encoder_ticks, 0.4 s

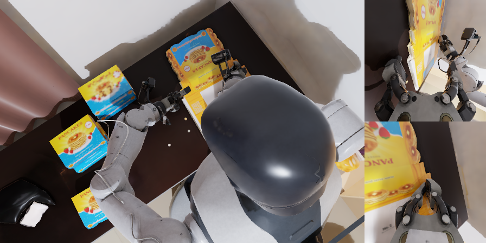R joints -94 -83 74 -94 -110 37 55, 367 -298 26, 50 -49 -71, -29 -87 40, 0. L joints 33 -74 9 -49 -46 -23 -32, 385 -58 57, 3 -89 -45, -4 -45 89, 103. Camera 110 139 1423, 14 -10 -99, -57 -82 0
983,1109,2893,976,801,2468,2679,0,2425,1204,2149,1488,1528,1786,1680,103

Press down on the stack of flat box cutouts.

983,1109,2893,976,801,2468,2679,0,2426,1189,2149,1495,1529,1789,1685,103
